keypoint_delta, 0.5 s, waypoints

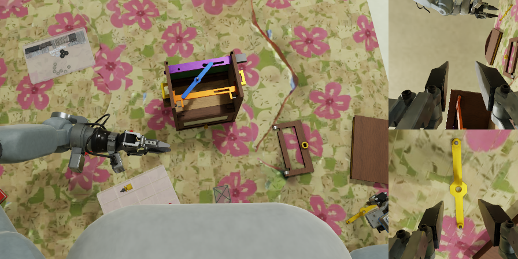R 545 1146 47, 0 100 0, -51 0 86, 41. L -74 939 198, 99 -2 -11, 1 99 -15, 29. Camera 1200, 0 97 26, 100 0 0

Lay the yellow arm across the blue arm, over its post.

R499543498502501495497501503 L500500500501504499500495500
